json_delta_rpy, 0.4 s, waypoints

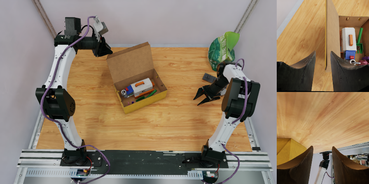R 298 -297 64, -18 38 -91, -91 -41 1, 38. L 464 168 286, 38 -83 -42, -91 -42 1, 27. Camera -162 10 956, 50 2 -87, 1 -100 -1

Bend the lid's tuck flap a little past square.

{"right": {"position": {"x": 0.1, "y": 0.0, "z": 0.0}}, "left": {"position": {"x": -4.2, "y": -0.4, "z": -1.5}, "rotation": {"roll": 0.5, "pitch": -0.5, "yaw": -0.2}, "grip": 0.32}}
